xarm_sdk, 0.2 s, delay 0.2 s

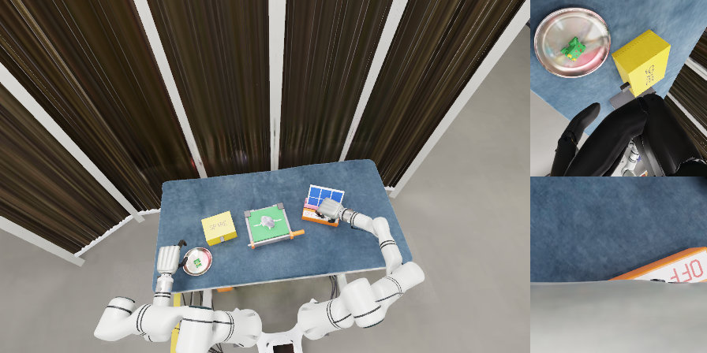R 448 -280 56, -19 18 -96, 67 74 1, 39, tips -19 94 113, -35 126 136, -30 86 77, -42 85 60, -61 80 54. L 319 358 156, 42 -55 -72, 85 -3 52, 45, tips 12 90 118, 34 127 143, 31 83 84, 45 84 68, 61 80 58. Camera -95 34 1296, 55 -3 -83, -10 -99 -3
right.set_servo_cartesian([447.5, -279.8, 55.7, 179.6, -15.4, 138.3])
right.set_gripper_position(312)
right.move_thumb(-19.0, 94.4, 112.9)
right.move_index(-35.4, 125.8, 135.6)
right.move_middle(-30.1, 86.3, 77.4)
right.move_ring(-42.0, 85.5, 59.8)
right.move_little(-61.0, 80.4, 53.8)
left.set_servo_cartesian([319.0, 358.2, 155.6, 144.2, 27.4, 69.5])
left.set_gripper_position(370)
left.move_thumb(11.7, 89.6, 118.2)
left.move_index(33.7, 126.8, 143.1)
left.move_middle(30.7, 82.9, 83.5)
left.move_ring(44.6, 83.9, 67.6)
left.move_little(60.8, 80.5, 57.6)

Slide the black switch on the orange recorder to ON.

right.set_servo_cartesian([444.6, -293.2, 55.7, 179.9, -15.2, 138.0])
right.set_gripper_position(363)
right.move_thumb(-18.9, 94.5, 112.6)
left.set_gripper_position(414)
left.move_thumb(11.6, 89.8, 117.9)
left.move_index(33.7, 126.5, 143.0)
left.move_little(60.8, 80.5, 57.5)
